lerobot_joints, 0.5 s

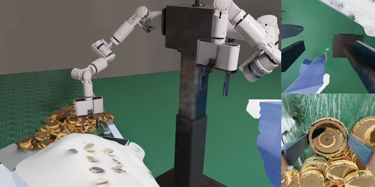R joints -51 67 52 -55 39 81 -52, 465 -384 41, 0 0 -100, 91 -41 0, 72. L joints -157 -65 130 -103 -73 131 -63, 422 409 469, 1 -1 -100, 2 -100 1, 94. Torso joints 368. Base. Camera 1405 1050 868, -64 -68 -34, -73 68 0
{"right_j1.pos": -50.8, "right_j2.pos": 67.0, "right_j3.pos": 51.7, "right_j4.pos": -54.6, "right_j5.pos": 39.4, "right_j6.pos": 81.0, "right_j7.pos": -52.0, "right_grip.pos": 77, "left_j1.pos": -156.6, "left_j2.pos": -64.9, "left_j3.pos": 130.0, "left_j4.pos": -103.2, "left_j5.pos": -73.3, "left_j6.pos": 130.7, "left_j7.pos": -63.5, "left_grip.pos": 100, "t1.pos": 368.0, "forward.pos": 0.0, "left.pos": 0.0, "turn_left.pos": 0.0}

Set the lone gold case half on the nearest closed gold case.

{"right_j1.pos": -50.5, "right_j2.pos": 65.3, "right_j3.pos": 52.7, "right_j4.pos": -52.5, "right_j5.pos": 40.5, "right_j6.pos": 79.9, "right_j7.pos": -55.3, "right_grip.pos": 69, "left_j1.pos": -156.6, "left_j2.pos": -64.9, "left_j3.pos": 130.0, "left_j4.pos": -103.2, "left_j5.pos": -73.3, "left_j6.pos": 130.7, "left_j7.pos": -63.5, "left_grip.pos": 100, "t1.pos": 368.0, "forward.pos": -0.1, "left.pos": -0.1, "turn_left.pos": 0.0}
